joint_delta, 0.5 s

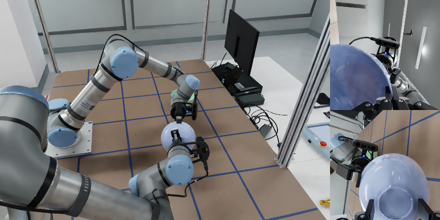R joints 93 -78 123 -163 -34 17, 509 8 225, 22 84 -49, 13 -53 -84, 64. L joints -79 -136 -77 -182 29 121, 533 101 249, -22 -93 28, 8 27 96, 3. Camera 315 -687 915, 16 79 -59, 98 -20 0

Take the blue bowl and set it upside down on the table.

R505508496488496508501 L500500500500500500497
